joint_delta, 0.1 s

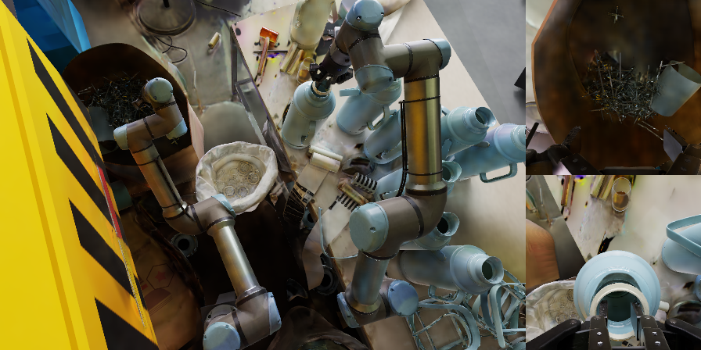R joints 92 -52 25 -68 -90 -163, 728 -150 965, 7 0 -100, -25 -97 -2, 27. L joints -76 -195 53 -95 101 -16, 936 462 693, 47 32 -82, -57 82 0, 87. Camera 267 214 1782, 23 -13 -96, -19 -98 9

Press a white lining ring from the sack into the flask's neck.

R500501496504500500516
